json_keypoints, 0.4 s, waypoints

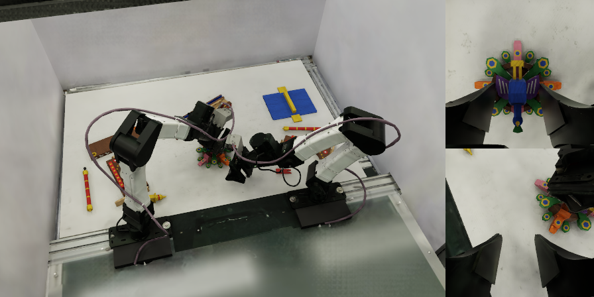R 139 -29 71, 38 78 -50, 90 -44 0, 50. L 276 -6 62, 37 -56 -74, -84 -54 -1, 65. Camera -595 162 1148, 61 -14 -78, -22 -98 0
{"right": {"points": [93.1, -122.2, 131.5, 107.5, -13.7, 71.2, 169.9, -44.3, 71.2]}, "left": {"points": [231.6, 61.2, 150.6, 240.4, -29.6, 61.7, 311.7, 16.7, 62.2]}}

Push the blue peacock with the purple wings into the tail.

{"right": {"points": [93.1, -122.2, 131.5, 107.1, -13.5, 71.2, 170.4, -44.5, 71.3]}, "left": {"points": [231.7, 61.2, 147.9, 257.2, -18.0, 58.7, 294.1, 5.8, 58.9]}}
